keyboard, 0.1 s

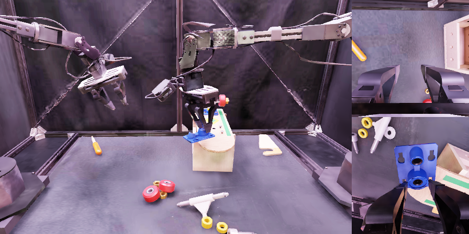R 72 228 552, 15 98 -9, -32 13 94, 29. L -186 212 705, 37 87 33, 93 -35 -12, 36. Camera 409, 0 34 94, 100 0 0

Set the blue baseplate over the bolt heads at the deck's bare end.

R> d8 r3 w16 k1 q11 j2 x29 L> x1
